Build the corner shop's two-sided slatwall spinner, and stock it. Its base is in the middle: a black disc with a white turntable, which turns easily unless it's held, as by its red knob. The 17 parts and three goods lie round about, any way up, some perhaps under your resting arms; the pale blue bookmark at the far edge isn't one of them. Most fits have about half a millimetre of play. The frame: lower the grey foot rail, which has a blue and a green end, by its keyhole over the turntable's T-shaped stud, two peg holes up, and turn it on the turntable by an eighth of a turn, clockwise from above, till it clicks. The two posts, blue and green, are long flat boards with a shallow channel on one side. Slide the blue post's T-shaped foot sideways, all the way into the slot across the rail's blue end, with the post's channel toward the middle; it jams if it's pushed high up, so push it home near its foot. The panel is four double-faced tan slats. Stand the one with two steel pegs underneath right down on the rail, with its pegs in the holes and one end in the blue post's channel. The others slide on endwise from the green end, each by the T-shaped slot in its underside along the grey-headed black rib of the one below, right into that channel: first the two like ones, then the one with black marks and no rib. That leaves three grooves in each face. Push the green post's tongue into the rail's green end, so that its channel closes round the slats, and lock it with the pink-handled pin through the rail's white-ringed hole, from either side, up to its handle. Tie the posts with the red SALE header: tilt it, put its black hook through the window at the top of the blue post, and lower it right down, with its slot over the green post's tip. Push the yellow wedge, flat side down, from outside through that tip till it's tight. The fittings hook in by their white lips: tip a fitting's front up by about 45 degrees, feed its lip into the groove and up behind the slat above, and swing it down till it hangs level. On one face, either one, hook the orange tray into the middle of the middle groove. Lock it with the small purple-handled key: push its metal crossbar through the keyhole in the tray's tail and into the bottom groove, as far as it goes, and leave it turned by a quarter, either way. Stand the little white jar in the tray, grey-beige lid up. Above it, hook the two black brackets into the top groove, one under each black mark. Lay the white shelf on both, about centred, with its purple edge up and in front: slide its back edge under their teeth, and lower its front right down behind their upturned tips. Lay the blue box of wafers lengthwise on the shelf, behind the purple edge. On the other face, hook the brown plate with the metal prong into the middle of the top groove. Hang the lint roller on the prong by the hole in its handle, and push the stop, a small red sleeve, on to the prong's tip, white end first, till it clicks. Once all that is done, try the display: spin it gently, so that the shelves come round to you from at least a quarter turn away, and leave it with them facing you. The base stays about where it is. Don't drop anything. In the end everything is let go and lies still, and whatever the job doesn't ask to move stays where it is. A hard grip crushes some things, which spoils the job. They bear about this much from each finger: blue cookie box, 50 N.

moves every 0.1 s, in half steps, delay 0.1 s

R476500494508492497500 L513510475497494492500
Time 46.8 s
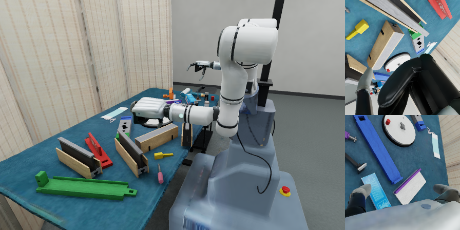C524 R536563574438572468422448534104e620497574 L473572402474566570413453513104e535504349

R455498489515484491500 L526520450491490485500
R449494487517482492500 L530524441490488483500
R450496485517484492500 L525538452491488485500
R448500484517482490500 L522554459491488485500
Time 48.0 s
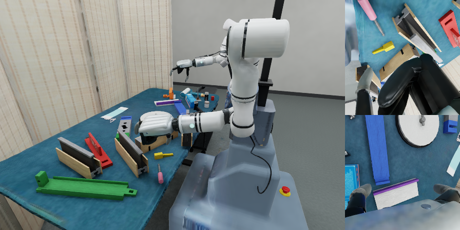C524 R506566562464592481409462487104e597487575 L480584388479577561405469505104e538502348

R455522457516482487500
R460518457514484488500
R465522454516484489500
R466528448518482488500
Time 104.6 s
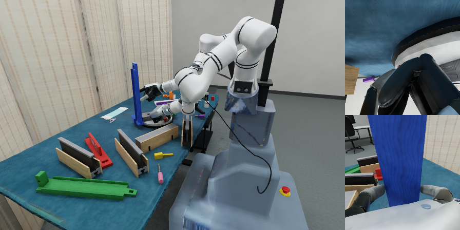C524 R452576479425529441440506580060e542513502 L487613489538571559416500555018e511534393

R494500508
hold
hold
hold
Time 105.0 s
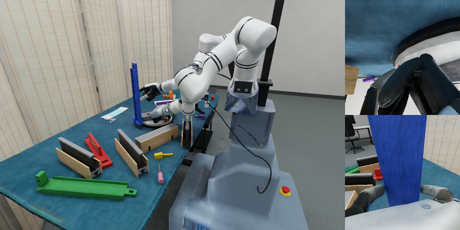C524 R452576480425529441440506580060e542513503 L487613489538571559416500555018e511534393

hold
R498500506
R495500511
R494498515
R493498517
R494498515
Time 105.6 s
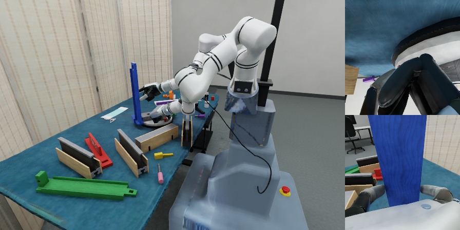C524 R451576481425529440439507579060e541513504 L487613489538571559416500555018e511534393

R493498517
R492498518
R493498517
R494498513 L504500502
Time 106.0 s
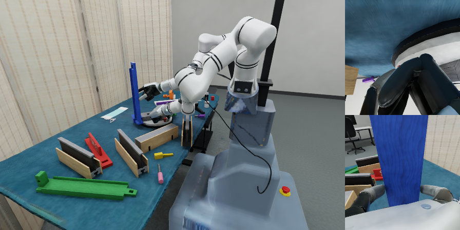C524 R450576483425528440439507579060e541513505 L487613489538571559416499554018e511534393

R497498512 L506500502
R498498510 L506500502
R498498510 L506500502
R498498510 L506500502
R498498510 L506500502
R498498510 L506500502
R498498510 L506500502
R498498510 L506500502
R498498510 L506500502
R498498510 L506500502
R498498510 L506500502
R498498510 L506500502
R498498506502506501490 L506500502
R498498504502512501490 L506500502
R500498504502510501490 L506500502
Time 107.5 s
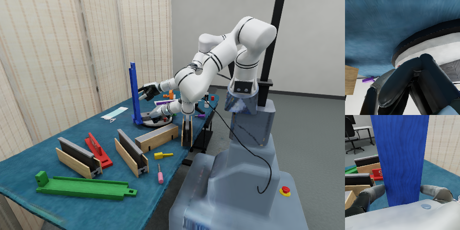C524 R450576483424529441441507580060e541513505 L486613489538571559416499554018e511534393

R500500504 L506500502
R498500504 L506500502
R498500504 L506500502
R498500504 L506500502
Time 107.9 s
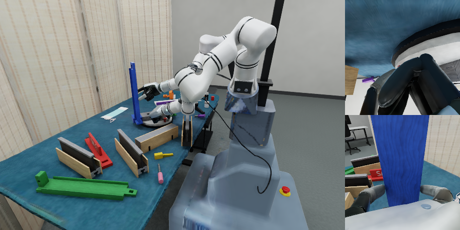C524 R450576483423529444443506582060e542514502 L486613489538571559416499554018e511534393

R498498504 L506500502
R498498504 L506500502
R498498504 L506500502
R498496504 L506500502
R500496504 L506500502
R500498504 L506500502
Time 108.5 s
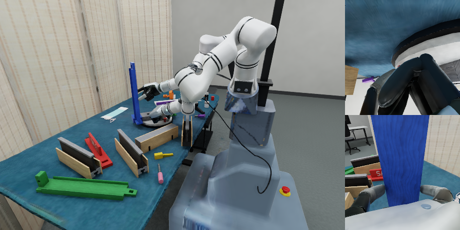C524 R449576483423529444443506582060e542514502 L486613489538571559416499554018e511534393

R500498504e498490495 L506500502
R500498504e498490495 L506500502
L506500502
L506500502
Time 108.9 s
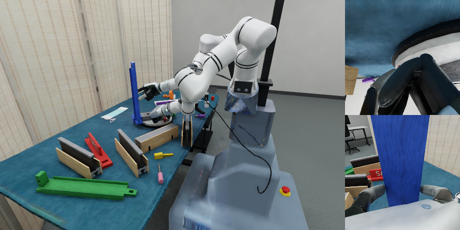C524 R450576483422529444443506582060e542513501 L486613489538571559416499554018e511534393

L506500502
L506500502
L506500502
L506500502
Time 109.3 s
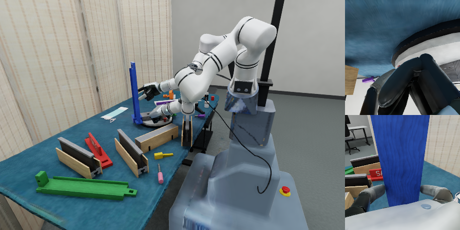C524 R450576483422529444443506582060e542513501 L486613489538571559416499554018e511534393

L506500502
L506500502
L506500502
L504500502
L504500502
L504500502
R497500501 L504500502
R497500503 L504500502
R495500507 L504500502
R496500509 L504500502
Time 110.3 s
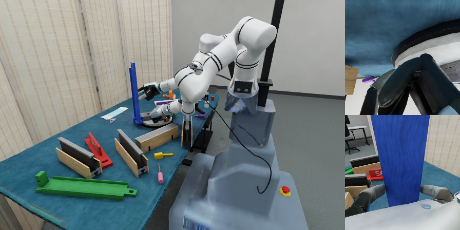C524 R449576484422529444443506582060e542513501 L486613489538571559416499554018e511535393

R494500513 L504500502
R496500515 L504500502
R496500514 L504500502
R497500512 L506500502
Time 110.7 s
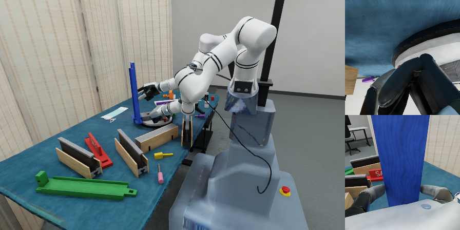C524 R449576484423528443443507582060e542513502 L486613489537571559416499554018e511535393

R497500512 L506500502
R497498512 L506500502
R498498510 L506500502
R498500510 L506500502
R498500510 L506500502
R498500510 L506500502
R498498510 L506500502
R498500510 L506500502
R498500510 L506500502
R498498510 L506500502
R498500510 L506500502
R498500504502500501516 L506500502
R501500498500500500516 L506500502
R500520500500500500512 L506500502
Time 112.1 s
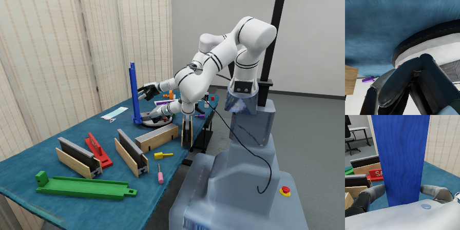C524 R449576484423528444443507582061e542514502 L486613489537571559416499554018e511535393

R501544498500500500506 L506500502
R506566496499498497505 L504500502
R507566499500498496505 L504500502
R507542499 L504500502
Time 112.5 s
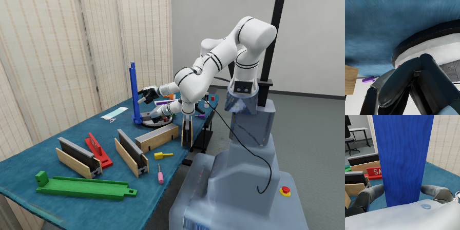C524 R448582484422527443443505582063e544519499 L486613489538571559416499554018e511535393

R509538499 L504500502
R506542501 L504500502
R509546499 L504500502
R508534501 L504500502
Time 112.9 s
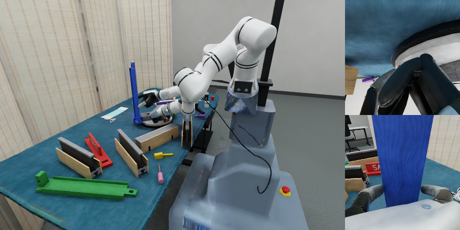C524 R448588484422527443442506581064e547525497 L487613489538571559416499554018e511535393

R508524501498498495500 L504500502
R508520501 L504500502
R508518501e502498490 L504500502
R506512501e503498488 L504500502
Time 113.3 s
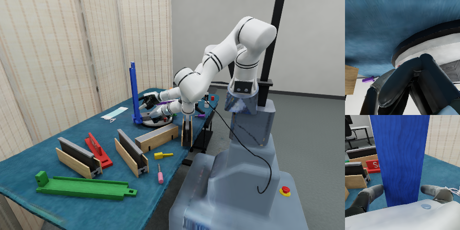C524 R448591485423528442442507581064e547525496 L487613489538571559416499554018e511535393

R505510498 L504500502
R505510498 L504500502
R505510498 L504500502
R504510500 L504500502
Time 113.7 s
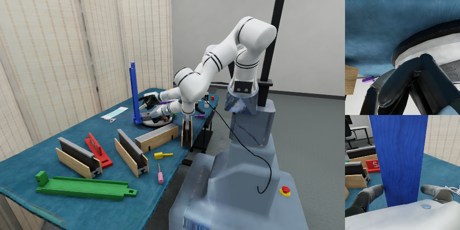C524 R449591485423528442442507581064e547524495 L487613489538571559416499554018e511535393

R504508500 L504500502
R503504499 L504500502
L504500502
L504500502
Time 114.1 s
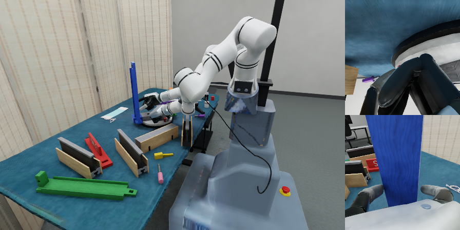C524 R449592485424528442442508581064e547524495 L487613489538571559416499554018e511535393

hold
L504500502
R499492497500502500500
R497482497
R493474497499504502500
R491472501
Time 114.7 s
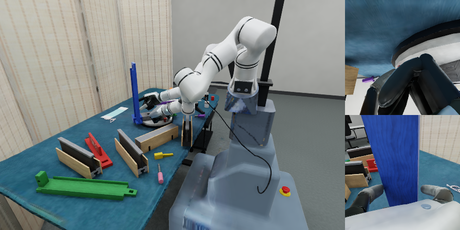C524 R449591484423529443442508581064e547523494 L487613489538571559416499554018e511535393

R491472501499504502500
R491472501500506500500
R492474499
R492472499499504502500
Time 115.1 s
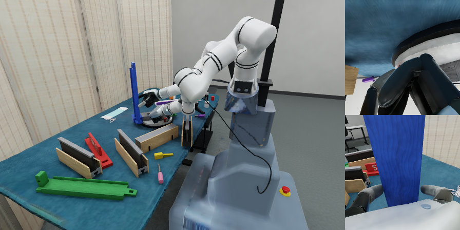C524 R448586483422529445445508583064e546520493 L487613489538571559416500554018e511535393

R494482499499504502460
R496492498499502502460
R497496501499500502460
R497496501500500500460
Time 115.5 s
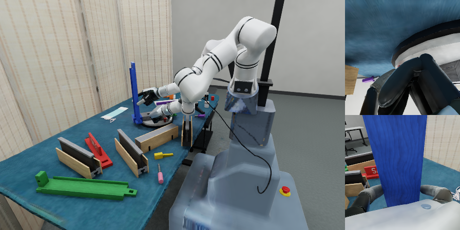C524 R447584483421529446446508584061e546519493 L487613489538571559416500554018e511535393

R497496501500500500460
R499496502
hold
hold
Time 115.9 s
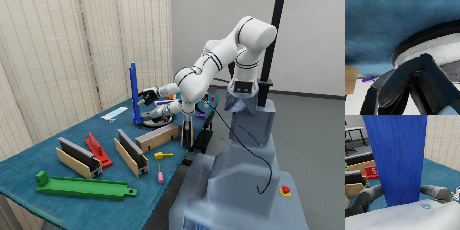C524 R447583483421529446446508584061e546519493 L487613489538571559416500554018e511535393

hold
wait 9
R501498492
R504498485
R507500479
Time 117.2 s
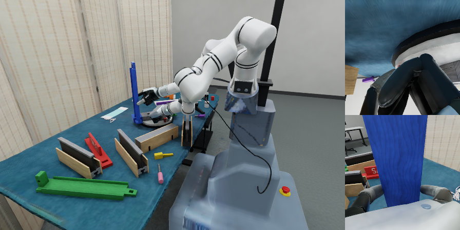C524 R448583483421529447446508584061e546519492 L487613489538571559416500554018e511535393

R507500475
R507500475
R507500475
R505500474
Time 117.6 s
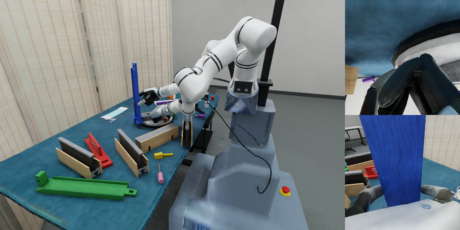C524 R449583481420529448447507585061e547519490 L487613489538571559416500554018e511535393

R506500472
R504500476
R502500479
R502500481
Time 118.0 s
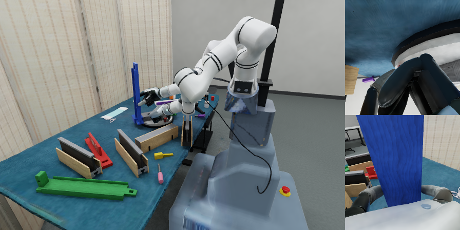C524 R450583480420529448448507585061e547519489 L487613489538571559416500554018e511535393

R501500483
R499500482
R498500484
R500500485
R501500483
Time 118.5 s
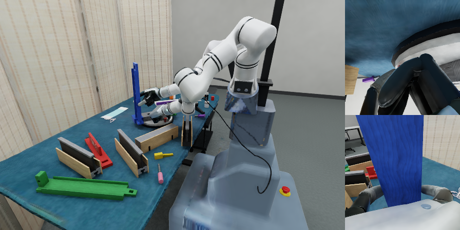C524 R450583480420529448448507585061e547520489 L487613489538571559416500554018e511535393

R498500484
R498500484
R500500485
R500500485
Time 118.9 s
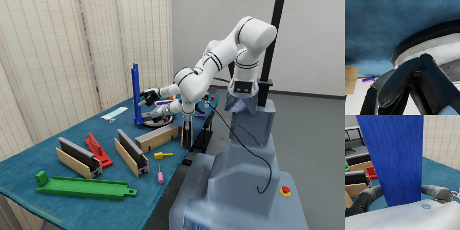C524 R450583479420529448447507585061e547520489 L487613489538571559416500554018e511535393

R500500485
R500500485
R498500490
R497500497496494498490
R497498503495494496490
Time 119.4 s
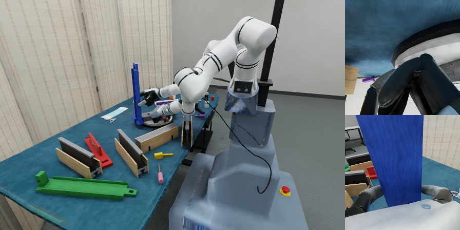C524 R450583479420529447447508584061e547519490 L487613489538571559416500554018e511535393

R497498507497496497490
R498498506
hold
hold
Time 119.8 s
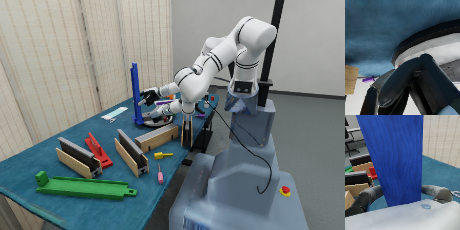C524 R449583480422529445445511583061e545516493 L487613489538571559416500554018e511535393

R500498500
hold
R501500498
hold
R502502496
R502502494
